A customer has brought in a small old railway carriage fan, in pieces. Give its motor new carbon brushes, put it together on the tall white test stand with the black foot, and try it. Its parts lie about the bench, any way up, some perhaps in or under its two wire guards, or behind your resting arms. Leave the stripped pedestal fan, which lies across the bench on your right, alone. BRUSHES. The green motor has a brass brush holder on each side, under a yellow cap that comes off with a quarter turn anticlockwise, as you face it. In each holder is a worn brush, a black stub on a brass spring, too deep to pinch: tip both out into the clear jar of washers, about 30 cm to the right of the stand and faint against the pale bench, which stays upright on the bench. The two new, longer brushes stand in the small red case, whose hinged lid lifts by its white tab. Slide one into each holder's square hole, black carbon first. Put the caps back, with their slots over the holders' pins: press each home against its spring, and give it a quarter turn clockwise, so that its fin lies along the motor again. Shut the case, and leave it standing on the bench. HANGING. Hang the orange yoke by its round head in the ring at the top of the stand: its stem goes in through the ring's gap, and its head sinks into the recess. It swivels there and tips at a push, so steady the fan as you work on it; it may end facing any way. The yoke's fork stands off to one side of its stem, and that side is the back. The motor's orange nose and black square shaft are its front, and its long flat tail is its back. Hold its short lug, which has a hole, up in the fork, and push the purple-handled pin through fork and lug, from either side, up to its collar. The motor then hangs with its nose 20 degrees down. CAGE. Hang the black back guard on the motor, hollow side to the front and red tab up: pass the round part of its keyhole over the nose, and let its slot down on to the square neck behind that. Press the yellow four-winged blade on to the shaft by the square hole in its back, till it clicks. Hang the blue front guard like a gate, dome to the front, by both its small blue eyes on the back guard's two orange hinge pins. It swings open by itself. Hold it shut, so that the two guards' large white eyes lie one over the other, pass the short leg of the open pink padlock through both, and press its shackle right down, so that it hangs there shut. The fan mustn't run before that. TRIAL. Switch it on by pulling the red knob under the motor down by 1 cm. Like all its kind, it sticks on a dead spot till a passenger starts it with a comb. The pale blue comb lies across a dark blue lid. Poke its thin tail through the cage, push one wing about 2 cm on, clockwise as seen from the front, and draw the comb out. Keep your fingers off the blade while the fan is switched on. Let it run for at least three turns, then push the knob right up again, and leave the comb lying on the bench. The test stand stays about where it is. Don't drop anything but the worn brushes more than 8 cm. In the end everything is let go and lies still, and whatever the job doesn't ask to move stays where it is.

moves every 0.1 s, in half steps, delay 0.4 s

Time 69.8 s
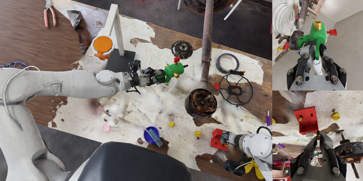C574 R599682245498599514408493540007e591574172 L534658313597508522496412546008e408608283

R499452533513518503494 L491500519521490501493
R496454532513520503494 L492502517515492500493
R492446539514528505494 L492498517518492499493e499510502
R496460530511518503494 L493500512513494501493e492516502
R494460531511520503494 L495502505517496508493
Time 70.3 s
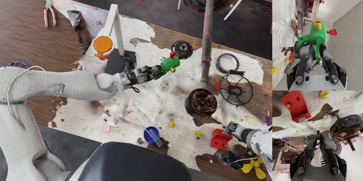C574 R597668255499596528419483556007e588573166 L530658319594502533493403525008e410606284

R489448538514530507494 L499500502527498518493
R493460529511516501494 L502496499520500511493
R495462526509518502494 L501496498520500511493e496496499
R491450536512530507494 L499502498527500518493e497494497
R493462529509518504494 L501498502517498508493
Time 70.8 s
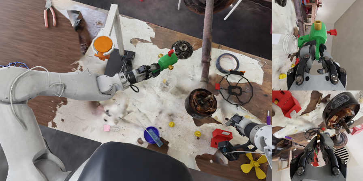C574 R595657263502593537434473570007e587573164 L529659322592500538497400508008e411606284

R493464527509518502494e468476513 L501498502519498509493
R491454536512530505494e453466519 L501500498527500518493
R490442542514532505494 L501500496532500520493
R490442542514532505494 L503500495532500520493
R489442544514532505494e435464528 L504504493532498520493e517480495
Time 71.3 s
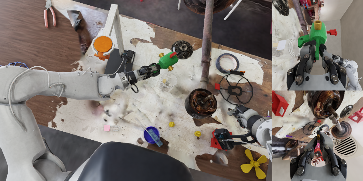C574 R593647271506589545450463579007e584571165 L529659322592503539508401489008e413603283

R489442544514532505494e424464533 L506502492532498520493e517482495
R490446542512534505494 L506504490530500519493
R486452541510534508494 L506502490532500518493
R483464536507534511494 L504504493532498520493
R478472533503532512494 L506504490532500520493
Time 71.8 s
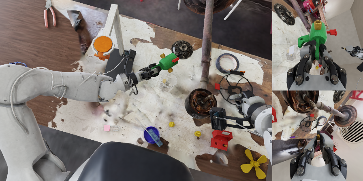C574 R590632281514584553479450584007e571563170 L529660321591509541526411462008e418596282

R475480530502532514494 L507496488534500520493
R473484530500532515494 L509490487534498520493
R474492528498532515494 L510484485532500518493
R472494528496532518494 L510484483532500518493
R465502526493530519494 L509486485534500520493
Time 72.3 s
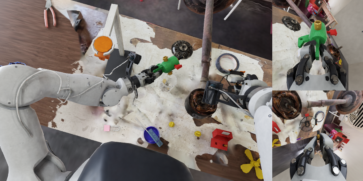C574 R585622291522582553512444582007e554558180 L530661319589513545541432439008e425591280

R462508527493528519494e478508551 L510486483534500520493
R459514523491528521494e498508546 L510486485534500520493
R448516524490524525494 L510488483534500520493
R451514526490524523494 L510492485534500518493e529486484
R457514526490526523494e518510545 L510494483532500518493e531490485
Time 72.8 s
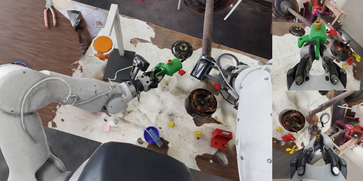C574 R576620297521587544545451575007e538558194 L532658315586515549551461423008e433584276

R455518524490524523494e546506540 L512494482532500518493
R440524524489522528494 L513494480534500520493
R440526522487520528494 L513494480534500520493
R447524520488518526494e541514539 L513494480531500516493
R468516513494512516494e537508523 L510494489519500509493
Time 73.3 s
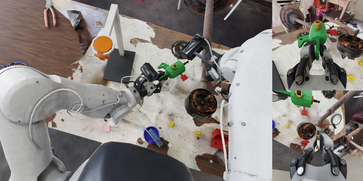C574 R564624303510594533572470563007e539561205 L535657311583515554556495417008e442579271

R469518506493502514494 L505496495507502504493
R470520504493500512494 L501494502
R474522503493500512494 L499494502
R484514500496498507494 L499496502
R492514502 L499496502
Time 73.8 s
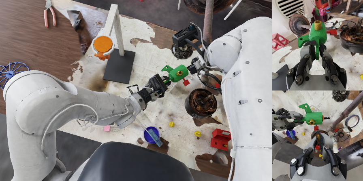C574 R552629307495597524585492552007e547564213 L537656307580514558555521419008e451577267

R495516503 L501496502
R497520503 L500496500
R497518503 L501496502
R498516501e510504506 L501496502
R499516502e512504505 L501496502
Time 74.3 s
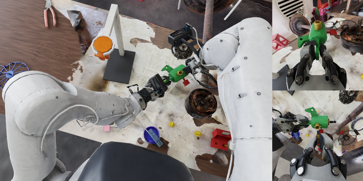C574 R548632308488597521585499553007e549565216 L537656307580514558554522419008e451577266

R494514502 L501496502
R496510501 L501496502
R500506500 L501496502
L500496500
hold
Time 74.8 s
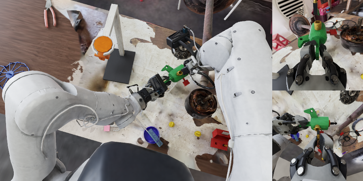C574 R548636309489597521585499553007e550565217 L537656307580514558554522419008e451577266

hold
hold
hold
hold
hold
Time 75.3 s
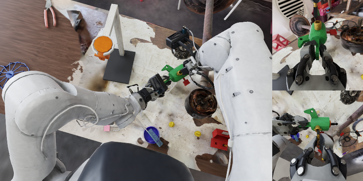C574 R548637309488597521585499553007e550566217 L537656308580513558554522419008e451577266

R499504496496500501494
R500506494494498502494
R499510498
R499512502
R499510502
R500508500
R498510501
